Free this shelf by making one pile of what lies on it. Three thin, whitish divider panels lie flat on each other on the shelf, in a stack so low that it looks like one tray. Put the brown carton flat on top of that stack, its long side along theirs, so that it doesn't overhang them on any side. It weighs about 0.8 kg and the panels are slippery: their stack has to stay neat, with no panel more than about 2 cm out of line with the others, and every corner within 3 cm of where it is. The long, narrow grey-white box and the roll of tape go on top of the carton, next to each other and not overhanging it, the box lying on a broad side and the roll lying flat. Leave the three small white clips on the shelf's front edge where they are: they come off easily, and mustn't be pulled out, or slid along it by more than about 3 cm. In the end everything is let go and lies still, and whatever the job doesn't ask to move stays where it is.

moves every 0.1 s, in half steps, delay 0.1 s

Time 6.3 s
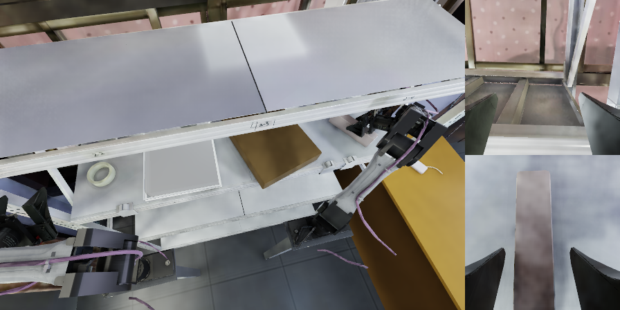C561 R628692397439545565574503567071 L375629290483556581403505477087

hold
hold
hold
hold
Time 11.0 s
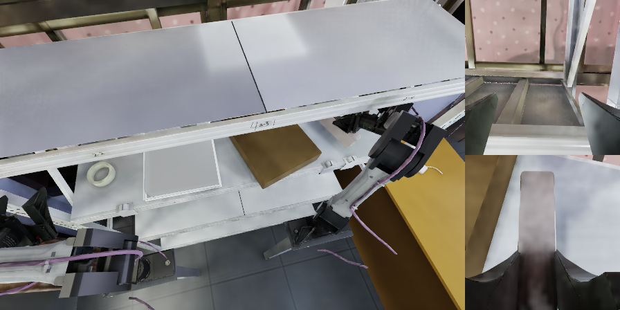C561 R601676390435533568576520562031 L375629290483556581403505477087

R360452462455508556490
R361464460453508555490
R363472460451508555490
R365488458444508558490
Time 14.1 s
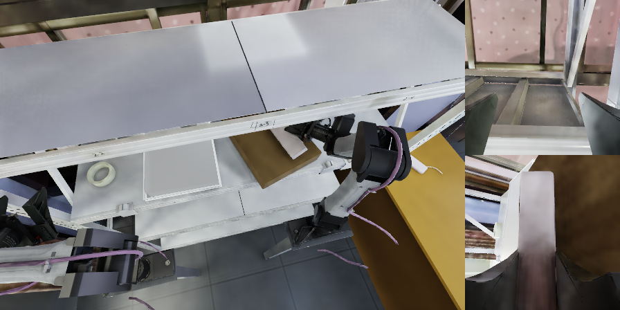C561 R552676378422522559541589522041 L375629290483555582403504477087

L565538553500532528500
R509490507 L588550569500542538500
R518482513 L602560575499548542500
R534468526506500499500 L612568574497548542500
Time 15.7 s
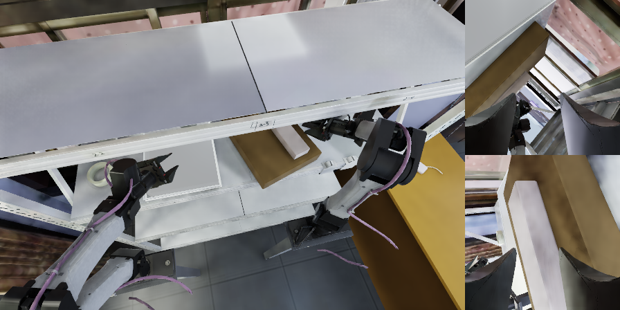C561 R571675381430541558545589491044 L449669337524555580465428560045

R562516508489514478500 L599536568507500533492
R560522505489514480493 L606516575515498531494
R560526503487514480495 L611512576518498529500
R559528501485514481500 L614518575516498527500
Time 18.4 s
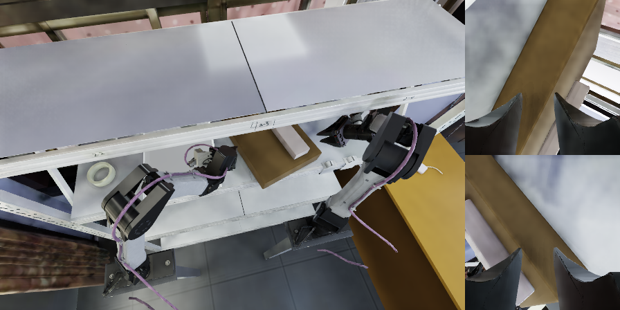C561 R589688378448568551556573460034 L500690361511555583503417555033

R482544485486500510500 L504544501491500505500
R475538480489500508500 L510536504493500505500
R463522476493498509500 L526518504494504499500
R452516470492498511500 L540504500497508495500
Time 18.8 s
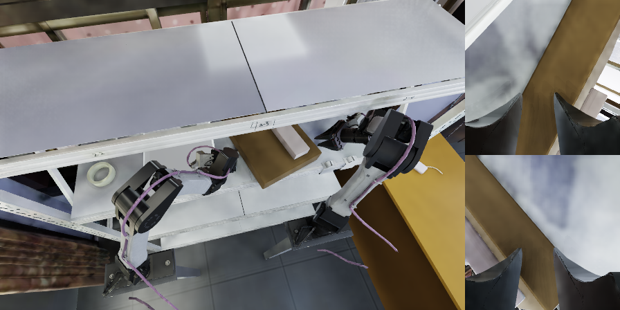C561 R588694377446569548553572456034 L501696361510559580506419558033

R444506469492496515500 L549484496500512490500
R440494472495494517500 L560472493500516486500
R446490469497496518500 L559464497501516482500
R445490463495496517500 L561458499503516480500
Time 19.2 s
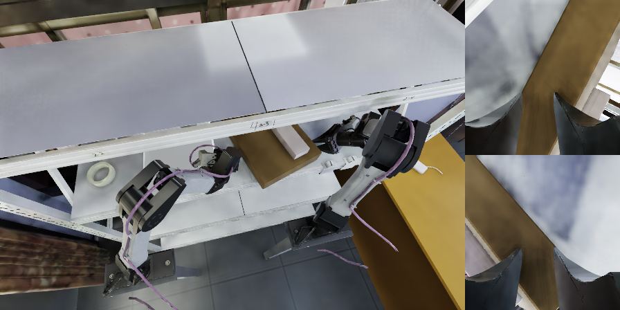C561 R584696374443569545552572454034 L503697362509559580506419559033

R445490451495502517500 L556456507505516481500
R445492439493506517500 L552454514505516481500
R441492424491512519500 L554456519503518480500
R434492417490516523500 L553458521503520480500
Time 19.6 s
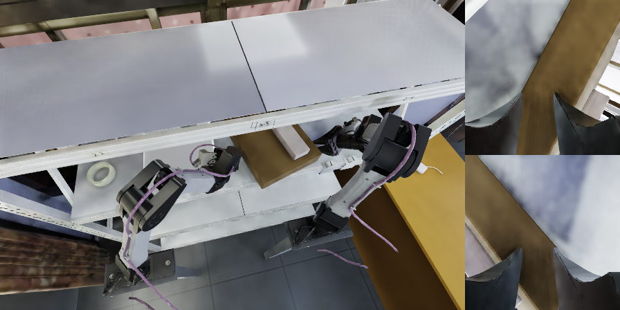C561 R584696372447568550551573454033 L503697363509559581506419558033

R429492412492520525500 L555458521501522478500
R423492409492520527500 L560460518501526478500
R419492410491520529500 L564462516501528478500
R416490416491518531500 L571464511499530480500
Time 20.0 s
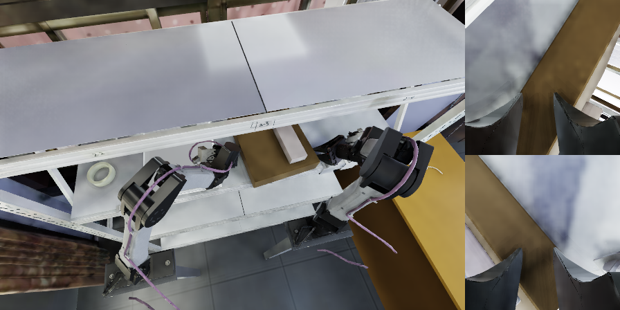C561 R583695363457569559544573447033 L501696367508558581506419558032

R419490424493514531500 L576464506499532480500
R419490435495510532500 L581466499499534480500
R429492450497504530500 L580468492499532480500
R436492459498500528500 L577470488497530481500
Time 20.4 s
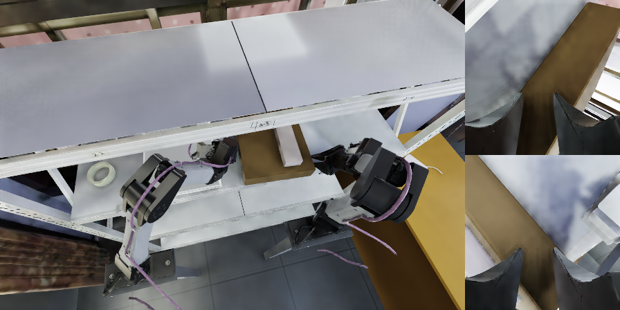C561 R580695355465570563535572440033 L500696371507558581506419558032

R457492475501500520500 L550478492498522486500
R476494486502500512500 L522486499498514489500
R497490495503502507500 L498490502499508492500
R518488501506504501500 L473492506499502496500
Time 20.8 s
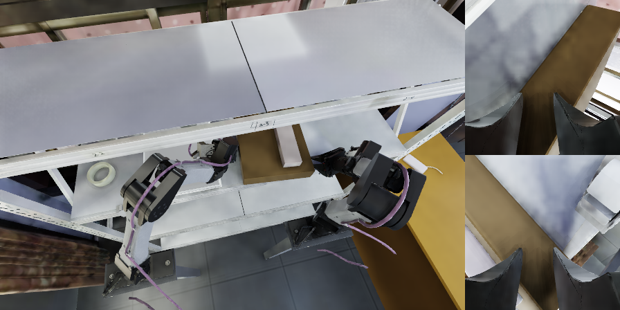C561 R580695354468570564532571438033 L500697372507558581506419558032

R520486503506502501500 L467490503
R521484507507498497500 L468488499499502494500
R513478545514504500500 L478470497504498490500
R510472580522510501500 L486448500508494487500
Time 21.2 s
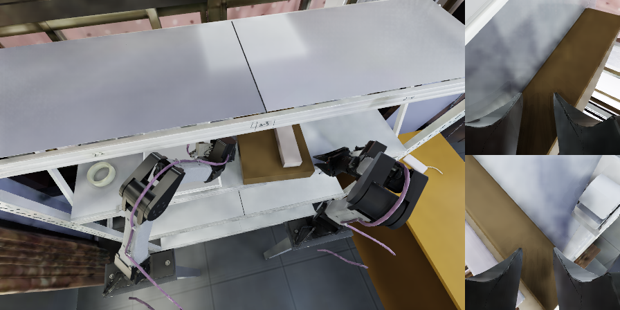C561 R584694356470569566531573439033 L499697373509558581506419558032

R496452617528520513500 L493420505513488482500
R479440630529524523500 L495404507518482478500
R469434621527526535500 L491402507518480477500
R463436606524526540500 L497406504518480477500
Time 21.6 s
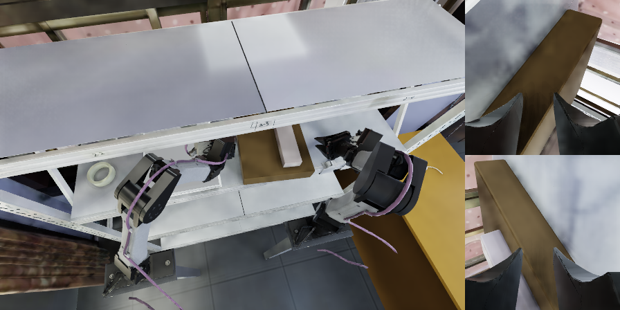C561 R585685376475552581529584455033 L498690374508554584499416554032

R471472556507520535500 L494440497511486483500
R479504515494514527500 L489474494506490489500
R491518494491510517500 L485490494503494492500
R491518491494506511500 L483502489499494496500
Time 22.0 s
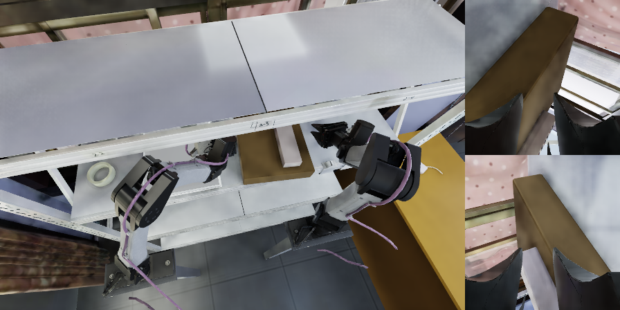C561 R582680385475543587514590460033 L499684375507549587492413549032

R488518488493504507500 L482508485496496497500
R488518486493502507500 L484506485
R488518486493502505500 L484506487
R488518486493502505500 L486502488
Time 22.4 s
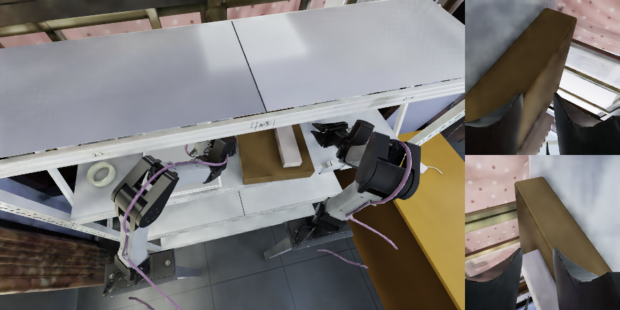C561 R582680386475542587512591460033 L499684375506548587491413549032

R488518486493502505500 L486502488
R488518486493502505500 L486502488
R488514488 L489494492
R493506493 L494484499
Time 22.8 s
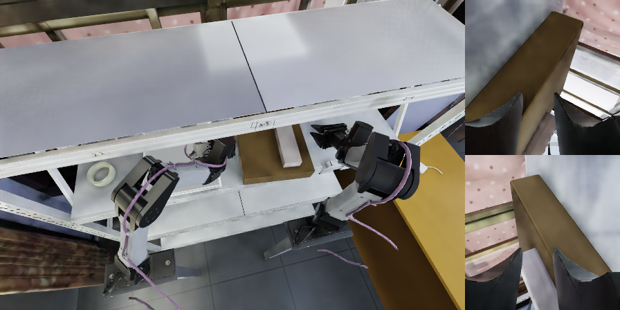C561 R581682385475544586510590457033 L498686373506550586491414550032

R496500497 L496482501
L498488502
hold
L498504500
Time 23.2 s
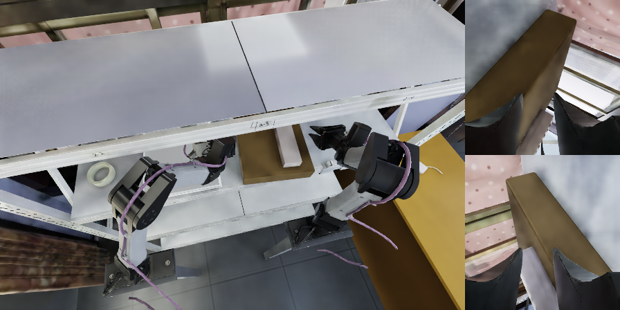C561 R581683384475545586509589456033 L498684373506549587489414549032

L498504500
L498506500
L500504498
L500504498
hold
R500496500
R500510498498498500500 L501518496498500502500
R498526498493498503500 L499534494495498505500
R497548493485496506500 L497554491491498507500
R495570491478496509500 L496574489489496508500
R490572488478496509500 L500588488486496510500
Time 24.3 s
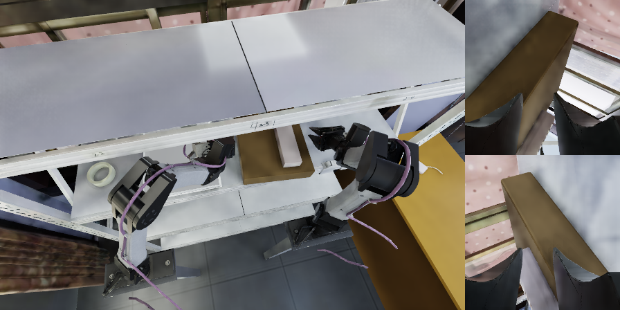C561 R581686384475547584508588453033 L497685373505549587489414550032

R484564487481494507500 L504594486484496512500
R475542490487494506500 L520572489489500508500
R467526491493494505500 L533544495493500505500
R456514487497490508500 L557512497499508496500
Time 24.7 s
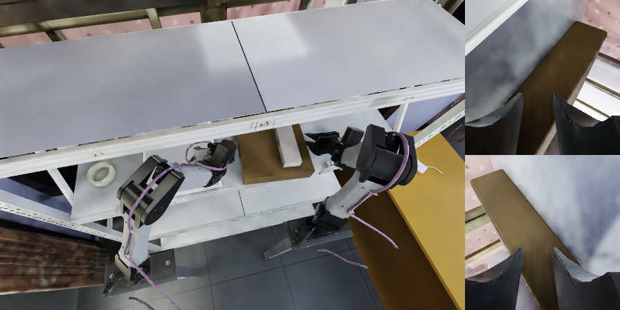C561 R578693382471553580506584446033 L497695370502556583493417556032

R449510480494486511500 L577488498502514488500
R436508472493478517500 L590480492501520484500
R417504463493468521500 L602480484499528480500
R404500454494460525500 L619472476502534476500
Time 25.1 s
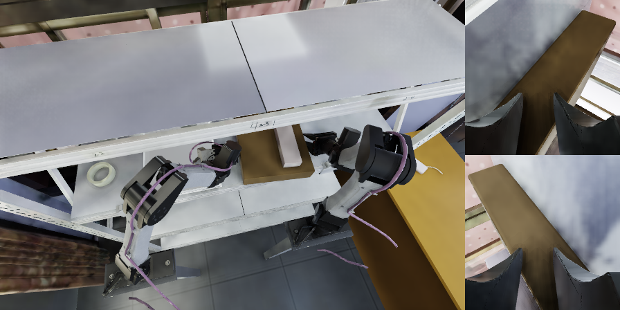C561 R576693382471552580506584447033 L501695370504556583493418556032

R393498447495452530500 L637464469500540472500
R391490448497450532500 L640448472503540468500
R388484450499448532500 L642434476507540467500
R388476452501448535500 L643420478510540463500
R388466454503446535500 L645404482512538461500
R388452456503446535500 L643390480512538461500
R388436456505446533500 L643374480512538461500
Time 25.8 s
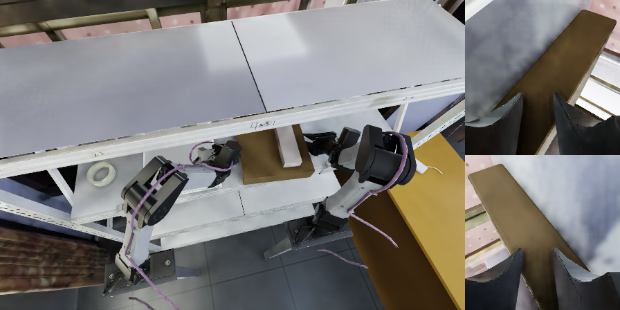C561 R576693382472553580506584446033 L501695370504556583493418556032

R387418458507446533500 L641356480512538461500
R390400464511446534500 L643338478514540460500
R395388473515448533500 L647324477515542456500
R398378482517448531500 L649310477517544454500
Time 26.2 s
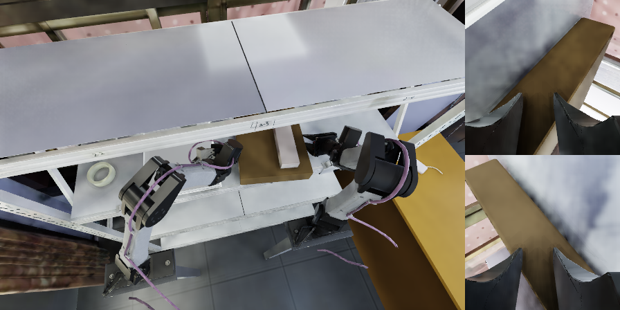C561 R574690378470557577505581442033 L499694369499559581495419559032

R395382487519448531500 L645310480520544452500
R389390486521448532500 L641314482522546451500
R371410482517446533500 L621332481522546451500
R354424473513446534500 L603350478520550452500
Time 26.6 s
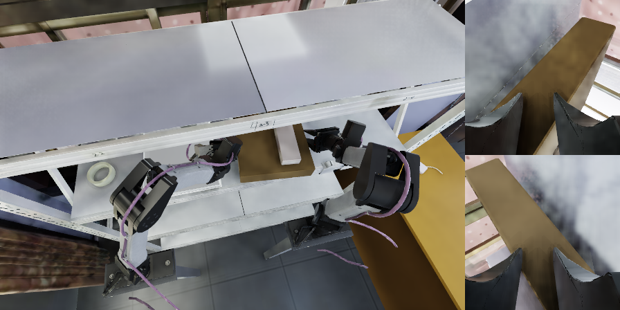C561 R573682379471555578507583444033 L498687369499559581494419558032

R333432466510444536500 L580366470519552454500
R320436459509442536500 L566376464519554454500
R308442449507442535500 L551384461519558456500
R301448442503444535500 L543390460519562458500
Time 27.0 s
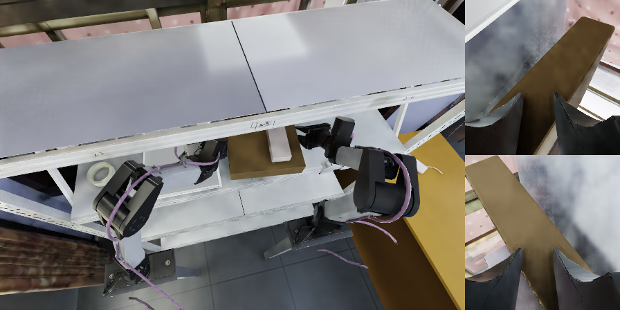C561 R561679380467553578508584446033 L487683370501556583491418556032

R291448439503446535500 L533394459518564460500
R289446440501448533500 L529394460520566461500
R285442440501452533500 L524394461522566463500
R284438442501458531500 L522396463522566465500
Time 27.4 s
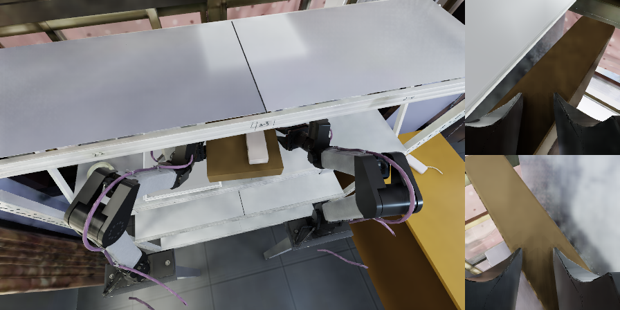C561 R540679377460552575510584447033 L466684367502557582489418557032

R280438445502462529500 L520398465523564467500
R279436451500466528500 L519400467525564470500
R278428459499466530500 L521400471527564470500
R278420459501468531500 L522398477529564472500
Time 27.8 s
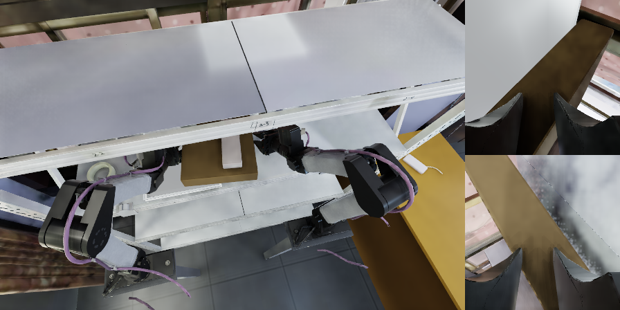C561 R518679372459554574511583446033 L443685362501559581488420558032

R282418457501466533500 L525402480528562474500
R285418452501462535500 L529406482528560476500
R293420449498460536500 L537412484528558476500
R296420443496458536500 L543418485526558478500
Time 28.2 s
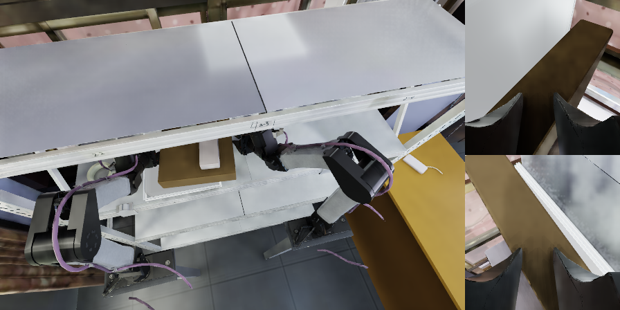C561 R497678372459553574511584446033 L423684360498558582487419557032

R307420439496458536500 L553422488526558478500
R313416438498458536500 L560422493525556480500
R330414437498458536500 L575422500526558478500
R340412436498458536500 L584422505526558478500
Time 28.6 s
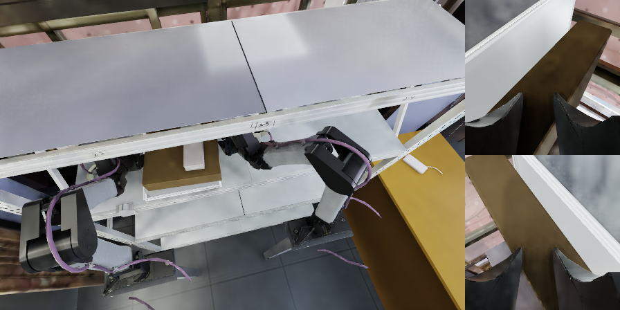C561 R484679371457554573512583446033 L410684356494558581486419557032

R358412439498458536500 L600422510528560478500
R368414441500460536500 L611422516528560476500
R376424442500460536500 L621434517528562476500
R378434440500460536500 L622446519528562476500
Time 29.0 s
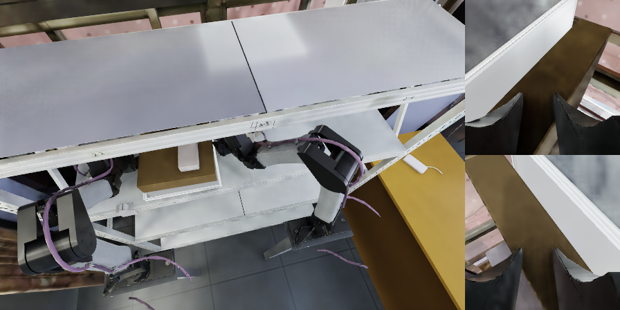C561 R479680371457554573512583445033 L406684355493558581486419557032

R378446440498458536500 L623464517526560476500
R378458436499456534500 L626492512519560473500
R379468432497454534500 L629510504513560470500
R381472431497454534500 L629514502513560470500
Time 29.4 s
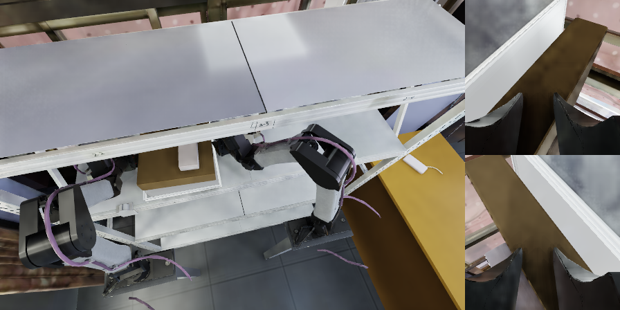C561 R478683372458552575509584447033 L405684357492553584489416552032

R386472425495454532500 L632508501511560469500
R391474422494452527500 L634506499509560471500
R396476417492452525500 L634500495507560471500
R398480415490452523500 L632498495507560471500
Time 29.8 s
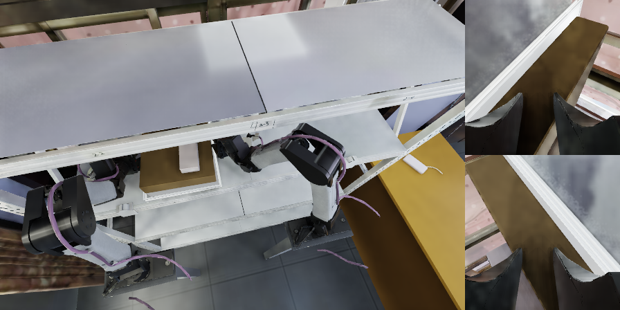C561 R478688373458552574509584446033 L404690357491555583488416554032

R415486426491458519500 L614502494504552474500
R429496438492466513500 L598506495501544478500
R454502460493478507500 L565506498503530484500
R478508482496490501500 L534504501501516492500
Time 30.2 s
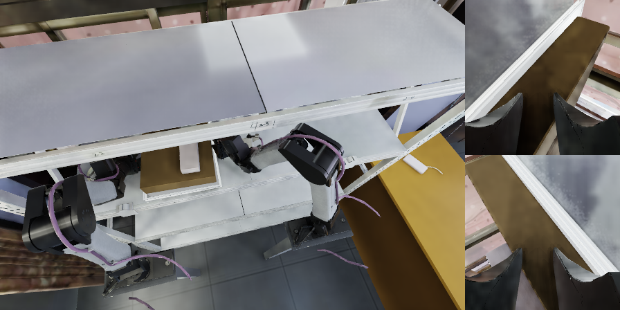C561 R478689373459552574510584446033 L404691357492555583488417554032

R497510493498496500500 L514504500499510494500
R514510504499502496500 L492502499498504498500
R521508505 L486498498
R527504506 L484492499500506498500
R525500506 L481484505504506501500
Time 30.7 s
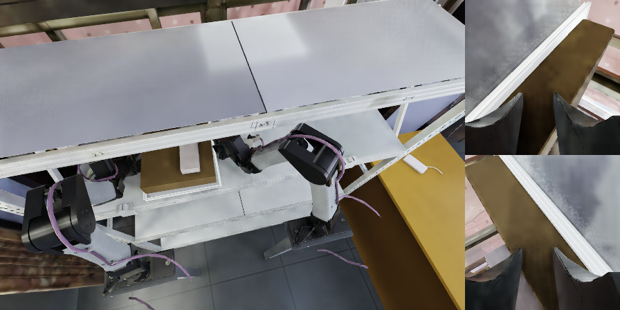C561 R479690372459553574510583446033 L403693355492557581486418556032

R523490510 L480480509508506501500
R517488511 L486476514508506503500
R511492510 L492478515508506503500
R507496507 L493478517508506503500
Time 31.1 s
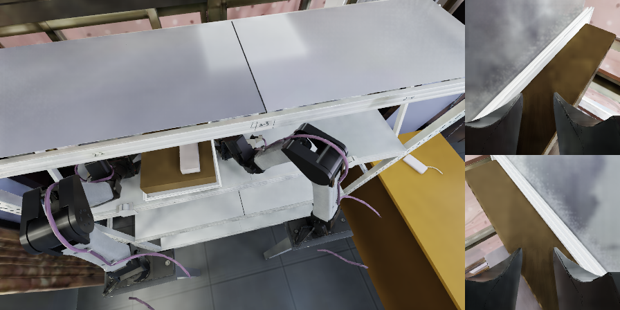C561 R481690372459554574511583445033 L402693354493558581485419557032

R507496507 L493476519508506503500
R507496509 L491476517508506503500
R507496509 L491476519509504506500
R505494507 L494482515507504505500
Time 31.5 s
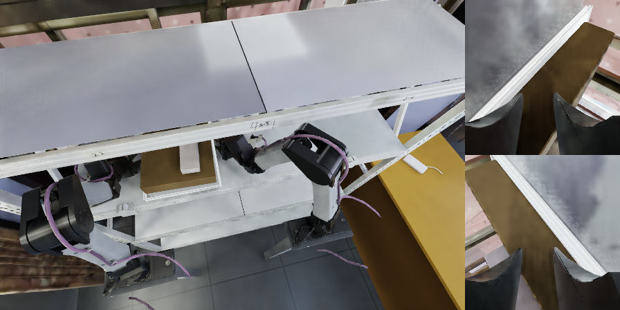C561 R482690372459554573511583445033 L401692354494558582486419556032

R501494504 L496490510
R500496502 L497494506
hold
hold
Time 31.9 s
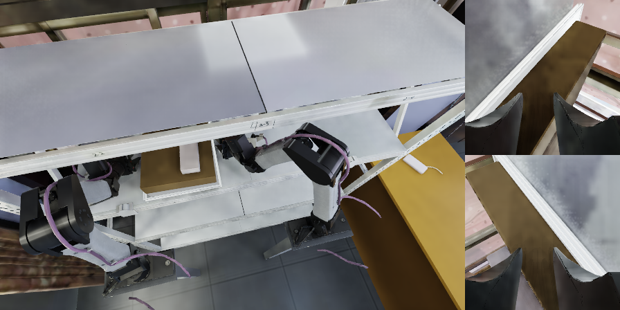C561 R482690373459554574511583446033 L401690356494555583488417555032

hold
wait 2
R512494500 L496490501501500504500
R525490498 L491478505503502509500
R549484487 L478470501500504524500
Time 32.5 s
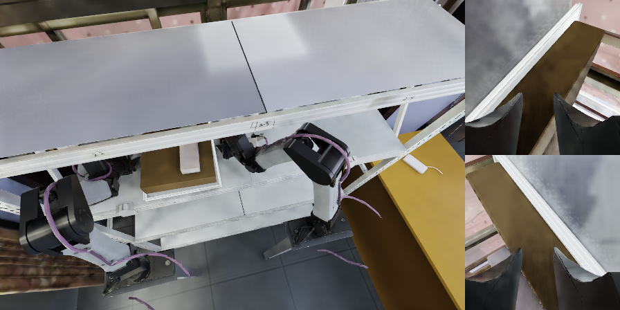C561 R483689373459554574511583446033 L400690356494555583489417554032

R567482476502500502500 L464464494496508538500
R591484464 L448466486491514555500
R606488454 L434472479489518567500
R602492455 L421484473486520575500
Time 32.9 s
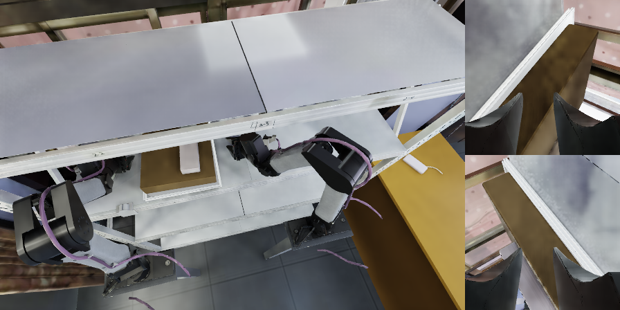C561 R497686369459552575509584446033 L395685355490556582506418556032

R585492459 L416492468481520580500
R553498470 L411504464477522581507
R534506475498494498500 L407508461475524581507
R511512483496494497500 L403512460473524581509
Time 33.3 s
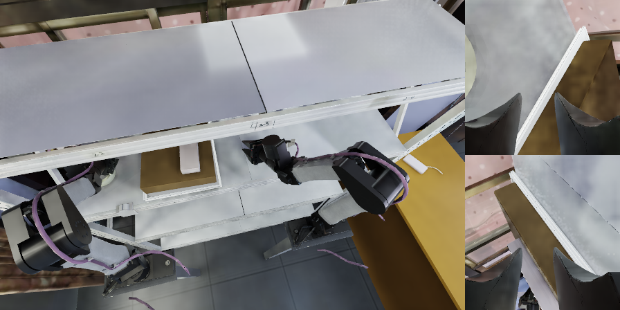C561 R511682364459551576507585448033 L383684351478556580540430560037

R498516488497494495500 L405520459471524578506
R493512493496496497500 L405524459469524578507
R495512493 L405526459469524578500
R497512495 L411522462470522572500
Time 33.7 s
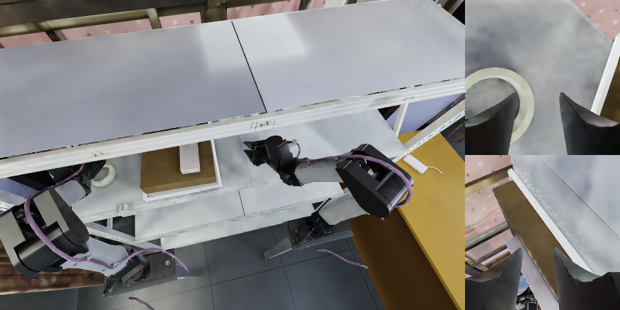C561 R512682363458551575508585448033 L368684345466553578570458558046

R497512495 L417520463469520566500
R497512495 L438518470473516552500
R497512495 L451516478477514541500
R499512496 L478514488484510526500
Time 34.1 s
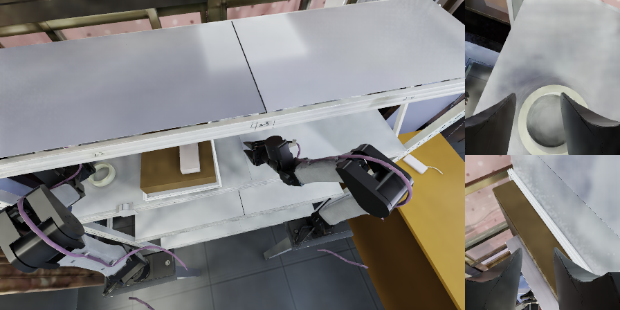C561 R512682363458551575508585448033 L356685340457548576584489554047

R500512498 L493514493490506513500
R500512498 L501514496493502505500
R500510498 L503514496
R500506500 L503516496
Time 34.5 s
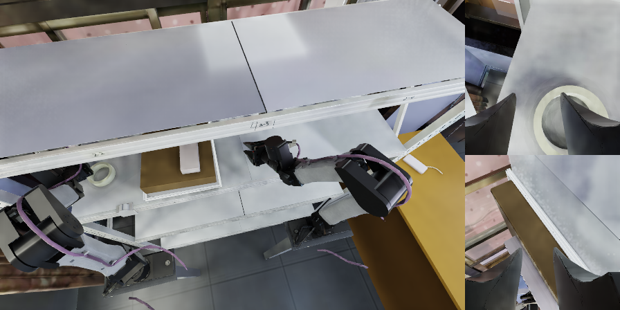C561 R512683363458552575509584447033 L354685339456547576586499551047

L503514496
L503514496
L503516496
L503514496
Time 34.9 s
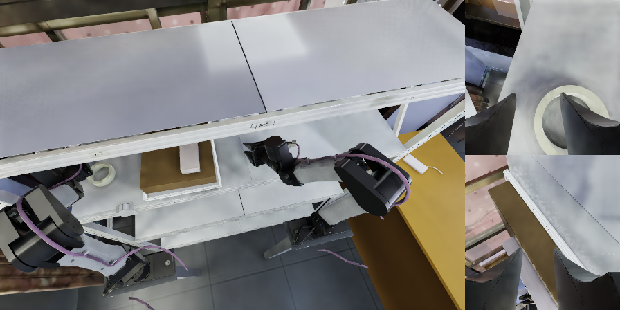C561 R512684363458552574509584446033 L353685339456547576586499550047

L505514497
L504512499
L504510499
L503508496
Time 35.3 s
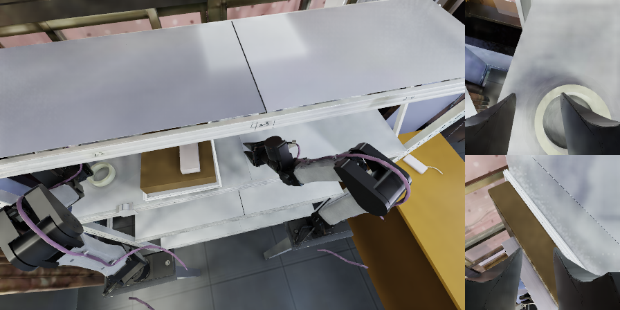C561 R512684363459552574510584446033 L353686339456548576586499551047

L502504498
L502504498
L502504498
L502504498
L502504498
L502504498
L502504498
L502504498
L502502498
L502502498
L503514496496500497500
L505526495494500497500
L505546493491502494500
L506558491487502494500
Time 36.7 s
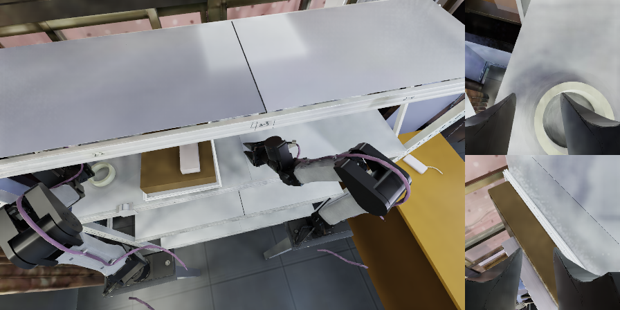C561 R512684363459552574510584446033 L354689338456550575586499551047

L505554493486504496500
L503542494488504498500
L500522498494504501500
L498510500
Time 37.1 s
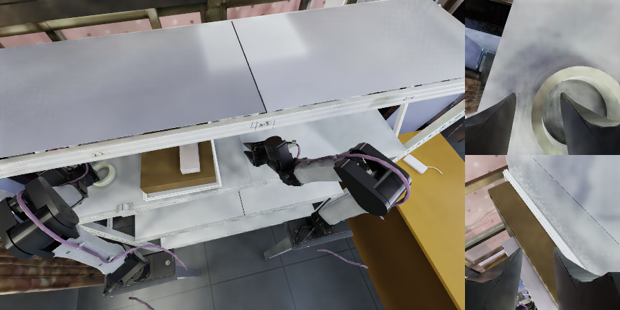C561 R512684363459552574510584446033 L355698337460557571587499550047

hold
L498496502
L497496504
L497496504
